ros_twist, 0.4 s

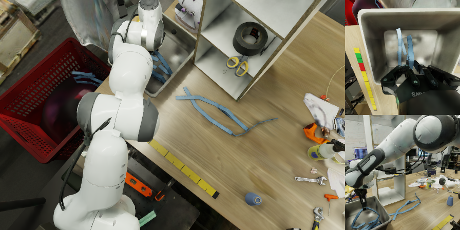R 640 346 165, -2 0 -100, 100 1 -2, 19. Camera 224 -94 1320, 19 15 -97, 64 -77 1

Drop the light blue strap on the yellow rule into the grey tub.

twist: {linear: {x: 0.000, y: 0.000, z: -0.004}, angular: {x: 0.00, y: 0.00, z: 0.00}}
gripper: {position: 0.000}
